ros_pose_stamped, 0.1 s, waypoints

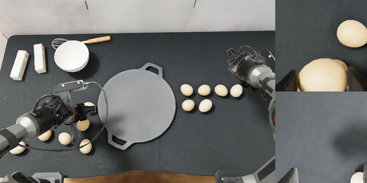R 397 -377 88, 36 -37 -86, -87 -46 -17, 65. L 234 222 98, 25 11 -96, 22 -97 -5, 49. Camera -2 -8 866, 38 2 -92, -1 -100 -2
right_pose: {position: {x: 0.3970, y: -0.3769, z: 0.0877}, orientation: {x: 0.813, y: -0.516, z: 0.262, w: 0.060}}
right_gripper: {position: 0.0648}
left_pose: {position: {x: 0.2339, y: 0.2223, z: 0.0984}, orientation: {x: -0.985, y: -0.108, z: -0.130, w: 0.040}}
left_gripper: {position: 0.0494}

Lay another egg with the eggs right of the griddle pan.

right_pose: {position: {x: 0.3971, y: -0.3767, z: 0.0883}, orientation: {x: 0.812, y: -0.517, z: 0.263, w: 0.058}}
right_gripper: {position: 0.0646}
left_pose: {position: {x: 0.2369, y: 0.0743, z: 0.1002}, orientation: {x: -0.984, y: 0.137, z: -0.106, w: 0.039}}
left_gripper: {position: 0.0429}
